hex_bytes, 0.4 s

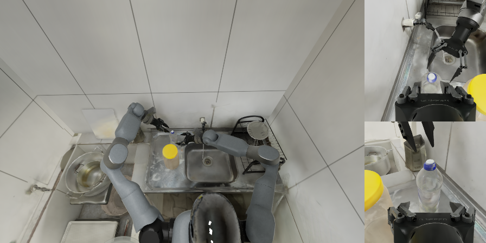R -55 1035 668, -74 57 36, 44 0 90, 87. L -125 932 687, 60 79 10, 16 1 -99, 42. Camera 1184, -2 77 63, 100 2 0

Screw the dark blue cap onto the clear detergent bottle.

8338087168008008002208127FB78983F7F679E950
